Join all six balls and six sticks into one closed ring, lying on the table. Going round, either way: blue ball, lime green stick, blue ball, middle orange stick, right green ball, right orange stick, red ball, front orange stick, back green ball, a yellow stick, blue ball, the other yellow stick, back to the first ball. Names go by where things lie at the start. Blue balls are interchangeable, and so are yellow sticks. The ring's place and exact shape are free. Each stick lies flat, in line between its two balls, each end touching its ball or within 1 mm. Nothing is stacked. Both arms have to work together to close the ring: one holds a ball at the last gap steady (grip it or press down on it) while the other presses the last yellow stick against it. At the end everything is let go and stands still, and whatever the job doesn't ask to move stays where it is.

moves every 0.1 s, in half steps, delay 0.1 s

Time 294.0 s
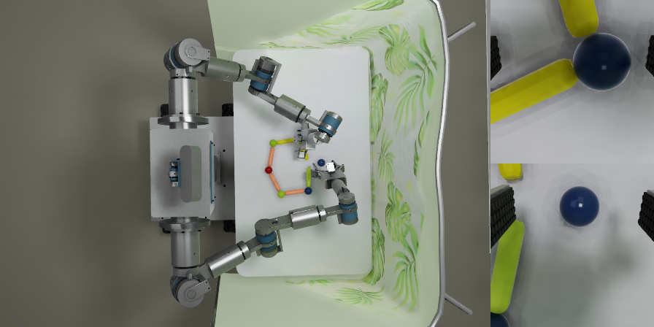C589 R595985253495594533599500515075e528904194 L570999277489599501511501599086e523928325

L501504496
L499502494
L499502494
L501502496
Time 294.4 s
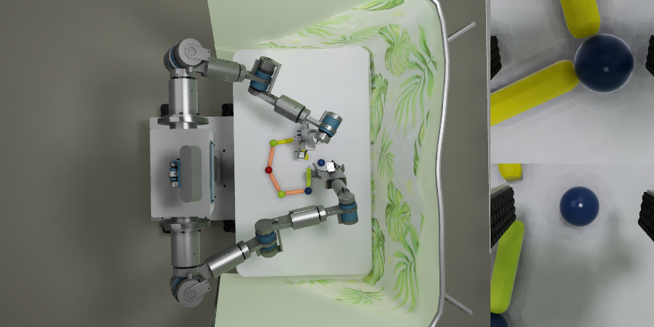C589 R595985253495594533599500515075e528904194 L570999277489599501510501599086e523928325

L499502497
L499500497
L502500497
L503500495
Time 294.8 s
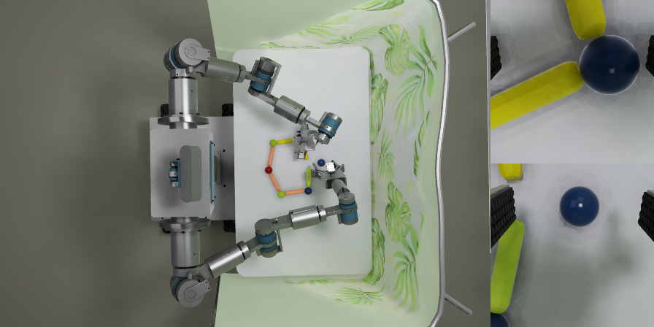C589 R595985253495594533599500515075e528904194 L570999276489599501510501599086e523928324

L502500497
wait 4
L501498498
L501500496
L501500496
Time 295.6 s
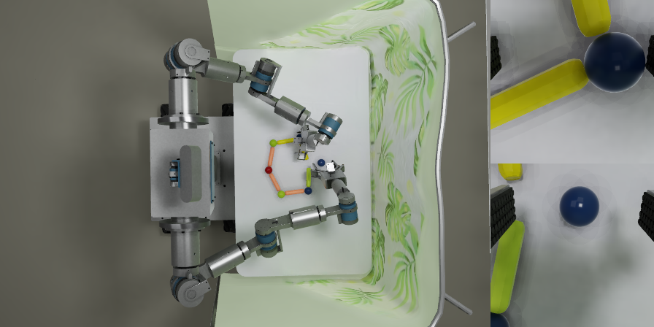C589 R595985253495594533599500515075e528904194 L570999275489599501510501599086e523928323

L501500496
L501500496
L501500496
L501500496
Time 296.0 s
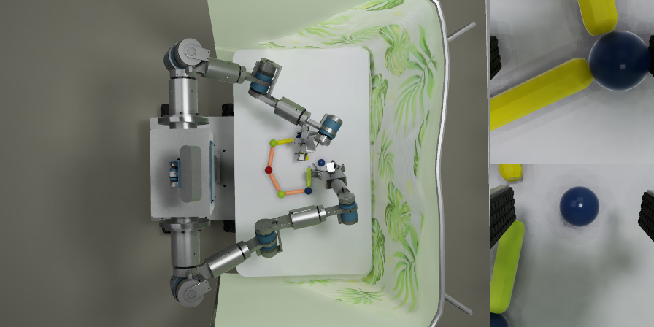C589 R595985253495594533599500515075e528904194 L570999275489599501510501599086e523928323

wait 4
L502500504
L504500508
L504500508
L504502508
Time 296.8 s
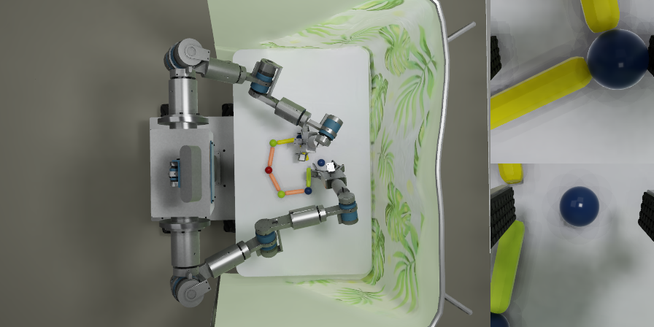C589 R595985253495594533599500515075e528904194 L571999275489599501510500599086e524927323

L502478504
L501456503
L502436501500502500489
L500426500500502500489
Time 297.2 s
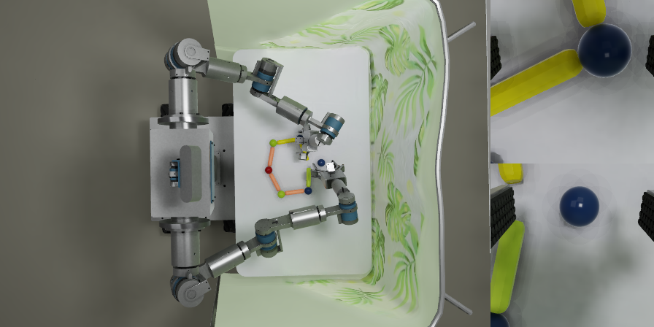C589 R595985253495594533599500515075e528904194 L571992276489599501511500599084e525925323

L501454498501500498491
L500488500
L500500500
hold
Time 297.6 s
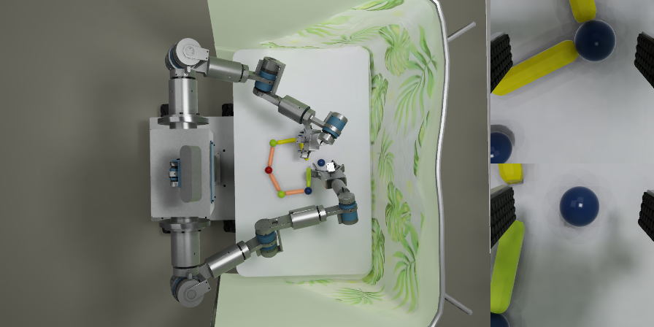C589 R595985253495594533599500515075e528904194 L572986276490599501511500599075e527923323

hold
L500500500500498500500e499502502
L499502497497494501500e496504502
L498504492496488499500e494508501
L497504486496480499500e492510502
L498504482496476499500e492512502
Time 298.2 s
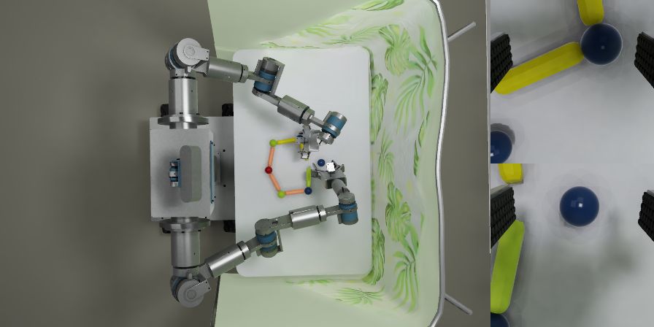C589 R595985253495594533599500515075e528904194 L571987274490599498502502600075e526924323

L499504480494472498500e489516502
L498504479492466497500e483520503
L499504477491460499500e482522505
L500504476490456500500e482522502
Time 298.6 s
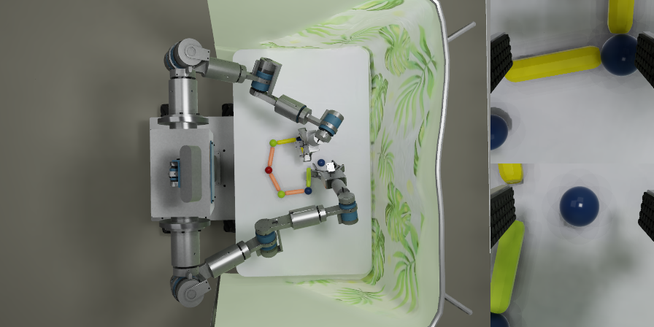C589 R595985253495594533599500515075e528904194 L571987270492599492480506598075e524927323

L500504476489454502500e479524502
L500502478489452502500e478524504
L502500480488448504500e475526505
L504500481487446505500e475526505
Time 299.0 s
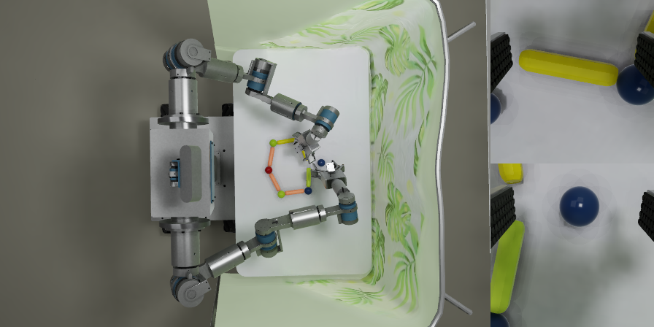C589 R595985253495594533599500515075e528904194 L571987265496598480442514580075e519932324

L505500482487446505500e473526503
L506498485485444507500e473526503
L506496487484444509500e472524505
L507496493486444510500e472524505
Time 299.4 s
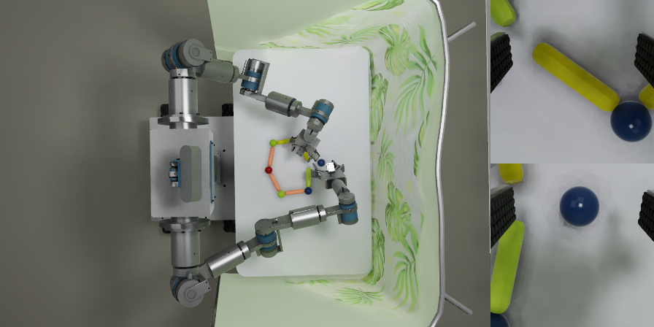C589 R595985253495594533599500515075e528904194 L573987261502595470413517547075e514937324

L508496496486446510500e473522503
L509496497486448510500e473520503
L510496500486450510500e475518505
L509496504486454510500e476518503
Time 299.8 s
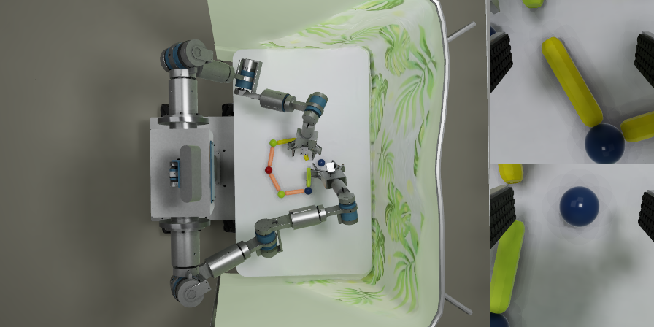C589 R595985253495594533599500515075e528904194 L575986260508592463402513512075e509941325

L510496507488456511500e479514502
L510496507488460511500e482512502
L510496507490466508500e483510503
L507498507493472507500e486510503
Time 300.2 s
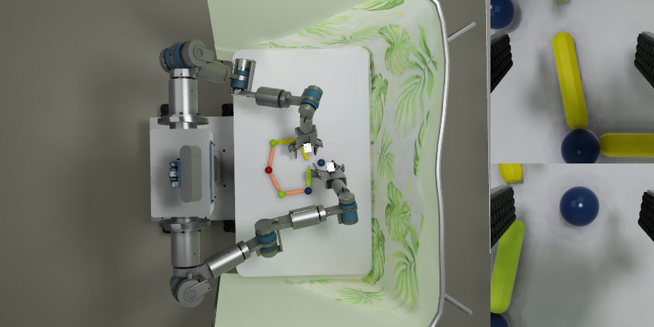C589 R595985253495594533599500515075e528904194 L577984261514590458402505480075e505944326

L505498506493478507500e489506502
L504498505494482505500e490506500
L502500504498490503500e493504500
Le497502501
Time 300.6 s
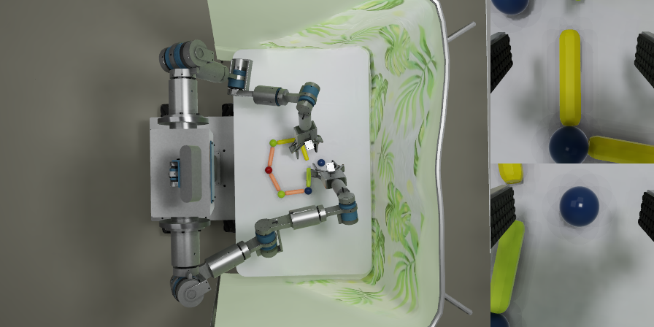C589 R595985253495594533599500515075e528904194 L578984263516588456406500465075e502945326

hold
hold
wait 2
R502506501502500501475 L498508506500498500460
R502512504502498501475 L496516512500498500460
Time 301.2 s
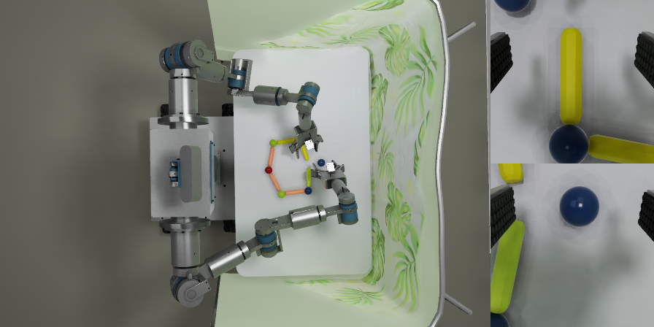C589 R595985254495594533599500516071e528904194 L578984263517588456407500464069e502946326

R503514502500498500483 L497520515500500500472
R503514502 L498518513500500500491
R503512502 L496516512
R502506501 L498508506
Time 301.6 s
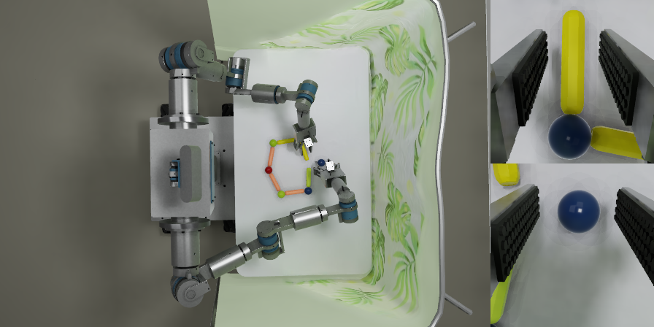C589 R596988254494594534598500517048e530903192 L577988266517588456407499463033e500947328

R500508500 L501508503
R500512500 L499512502
R500512500 L498514503
R502512501 L499512504
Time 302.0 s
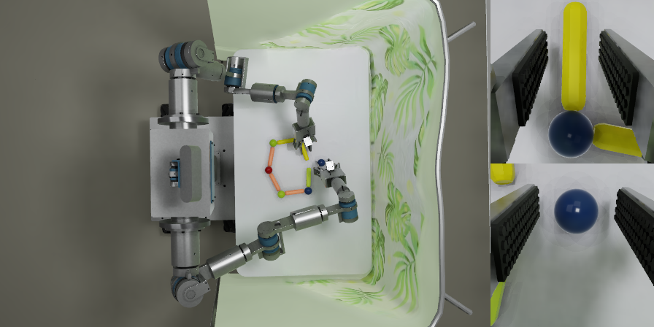C589 R596990255495594534598499517048e531902192 L577990267517588456407500463033e499948329

R502512501 L501510503
R500510500 L499510502
R501508498 L499510502
R500508500 L499508502
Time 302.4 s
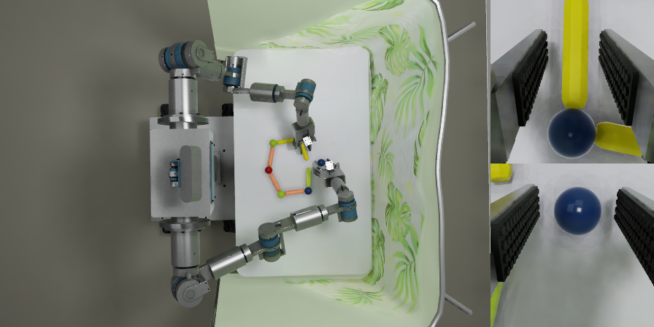C589 R596992255494594533598500517048e531902191 L577992267517588456407500463033e498949329

R500506500 L500508500
R500506500 L500508500
R500506500 L500506500
R500506500 L500506500
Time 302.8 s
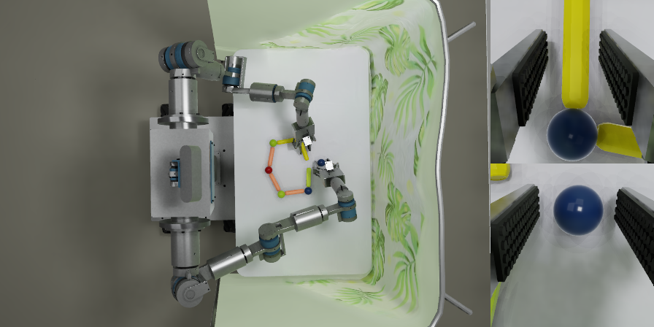C589 R596994255494594534598500517048e532902190 L577993267517588456407500463033e497949329

R500504500 L500506500
R503504499 L500504500
R503506499 L500504500
R501504498 L500506500
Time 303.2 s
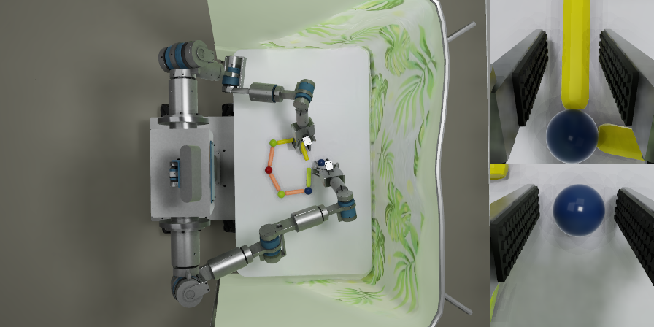C589 R596995255494594533598500517048e532902190 L578994267517588456407500463033e497949329

R500504500 L499506502
hold
R500502500 L500504500
R500504500 L500504500
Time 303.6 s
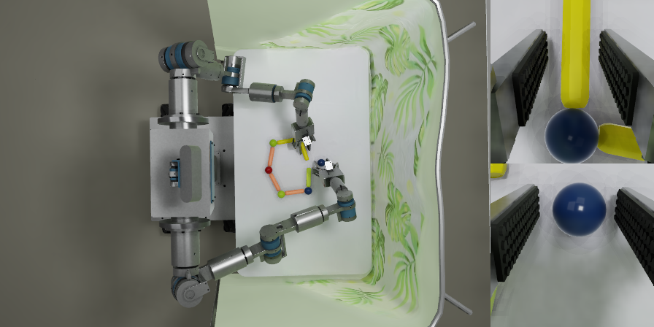C589 R596996255494594533598500517048e532901189 L578995267517588456407500463033e496949330

R500506500 L500504500
R503504499 L500506500
hold
hold
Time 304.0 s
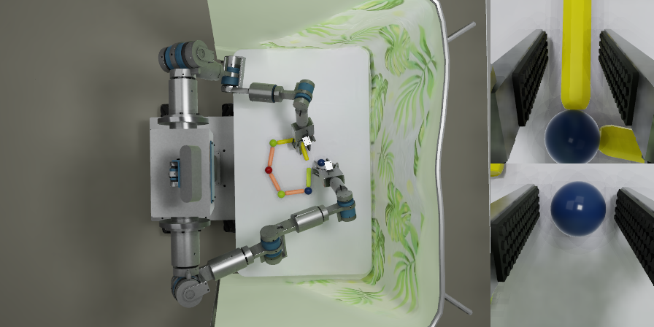C589 R596996255494594534598500517048e533901189 L577996267517588456407500463033e496949330

hold
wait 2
R500500500500498500477 L500500500500500500478
R500500500500498500477 L500500500500500500478
R500500500500500500485 L500500500500500500485
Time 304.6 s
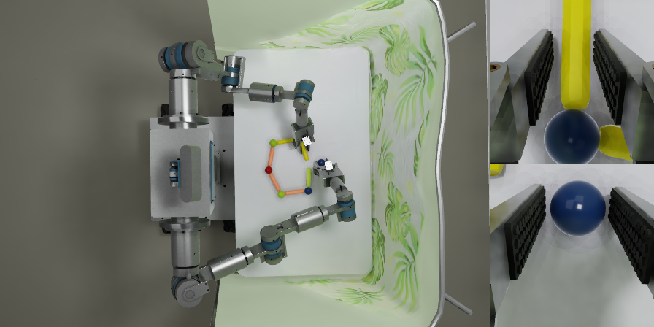C589 R596996255494594534598500517037e533901189 L577996267517588456407500463022e496949330

R500500500500500500493 L500500500500500500493
R500500500500500500493 L500500500500500500494
R500500500500500500493 L500500500500500500494
R497492501 L500500500500500500504
R497484501
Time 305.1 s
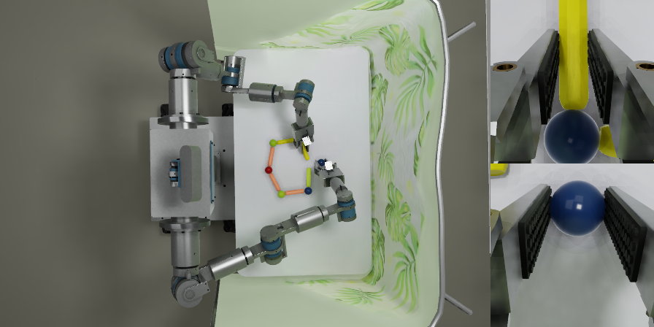C589 R597996254495594534599499517033e532902189 L577996267517588456407500463018e496949330

R497484498
R494484501
R496486502
R494488501
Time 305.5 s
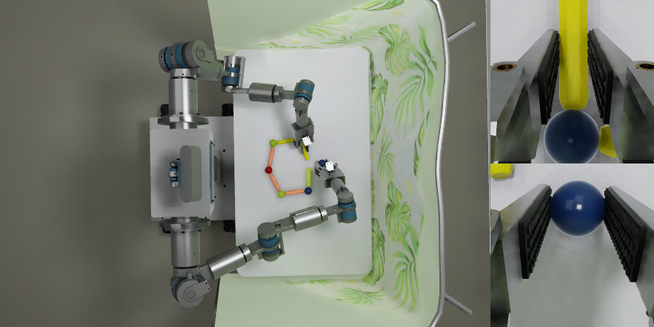C589 R596992254495594534599499517033e530904191 L577996267517588456407500463018e496949330

R494490498
R493492500
R493492500
R494492501
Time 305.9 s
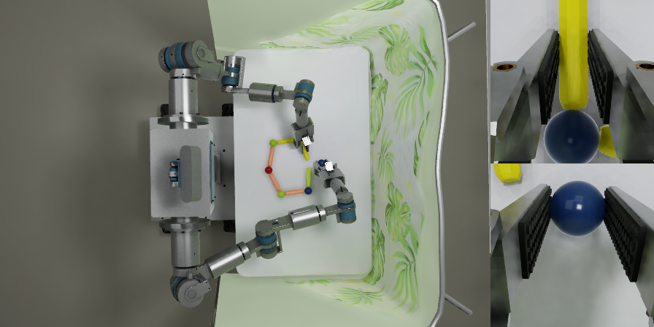C589 R595990254495594534599499517033e528905193 L577996267517588456407500463018e496949330

R494494501
R494496501
R496496499
R496496499e500510493
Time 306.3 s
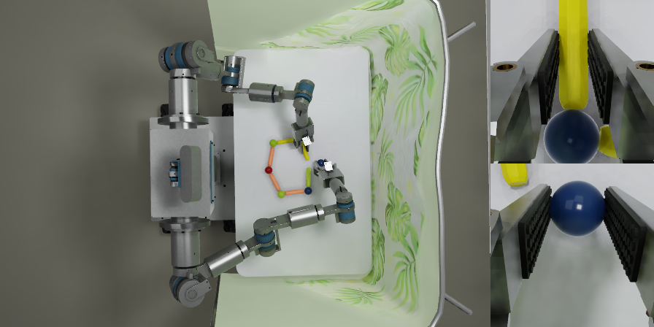C589 R594989254495594534599499517033e527907194 L577996267517588456407500463018e496949330

R496496499e501512491
R497498498
R498496499
R497496501
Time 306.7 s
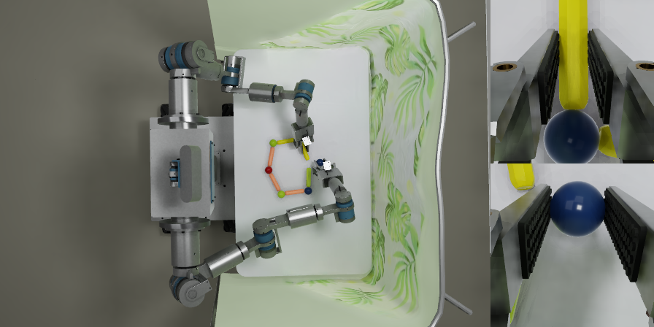C589 R593988255495594534598499517033e527908194 L577996267517588456407500463018e496949330

R497496501
R497496501
R497496501
R496498499
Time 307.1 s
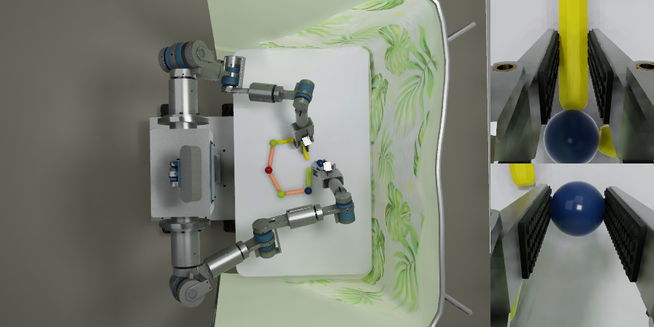C589 R593987254495594534599499517033e526909194 L577996267517588456407500463018e496949330

R496498499e501508491
R497496501e505508489
hold
hold
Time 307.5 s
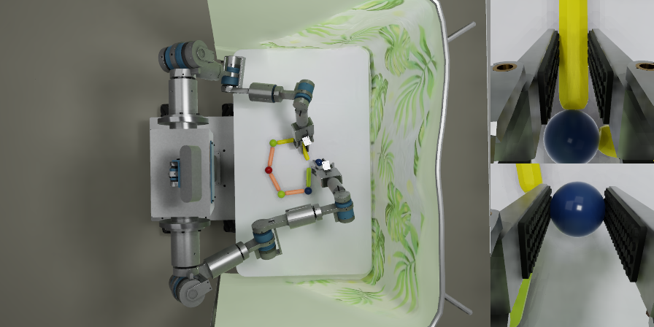C589 R591987255494594534598500518033e526910193 L577996267517588456407500463018e496949330

hold
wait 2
R500498500e501502498
R506496502499502497490e502504494
R513492502501502496490e504510488
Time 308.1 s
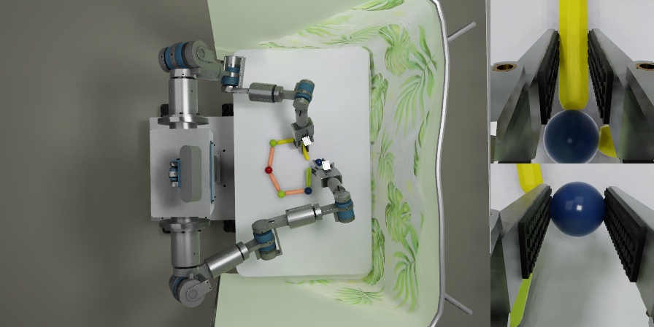C589 R592986255495594534599499517033e526911193 L577996267517588456407500463018e496949330

R513490502502502494490e505512482
R512492504502502494490e507516476
R504496505e511516471
R495502504e510516468
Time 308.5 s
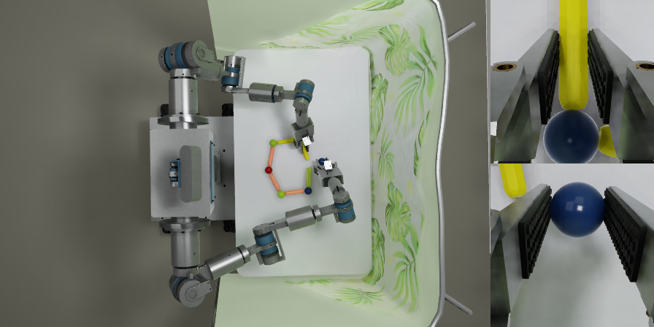C589 R594984256499594535599495515033e528914188 L577996267517588456407500463018e496949330

R484508501e510520465
R477516498499498502490e506522463
R469522496499496504490e507518466
R469524493498496506490e506514470
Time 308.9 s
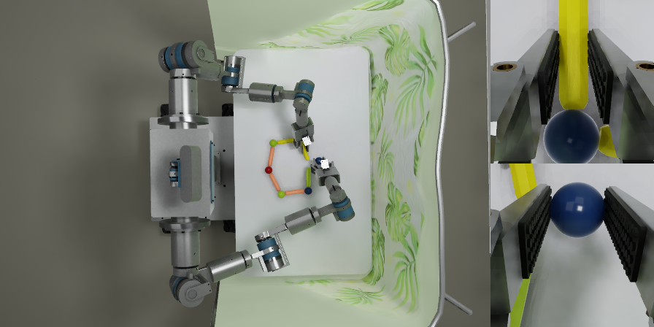C589 R589987256497594535599497516033e530917182 L577996267517588456407500463018e496949330

R471522492498498506490e504510476
R482512495e503508485
R492506497e500504493
hold
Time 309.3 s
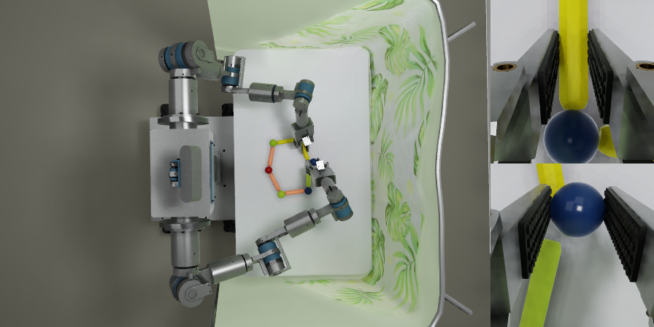C589 R586990255495594534599499517033e530919178 L577996267517588456407500463018e496949330

hold
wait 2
R499504497
R498506496
R497506498 L500500500500500500490
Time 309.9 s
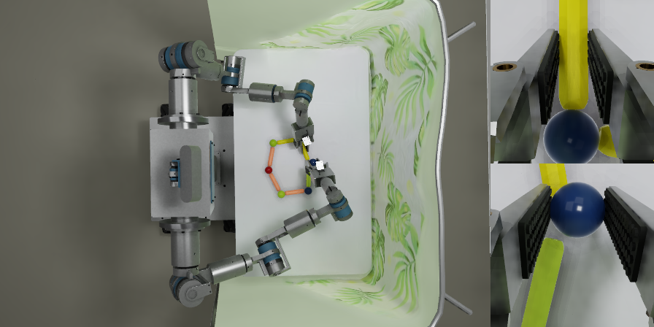C589 R586990255495594534599499517033e530919178 L577996267517588456407500463018e496949330

R497506498 L500500500500500500504
R498506496
R498506496
R497504498
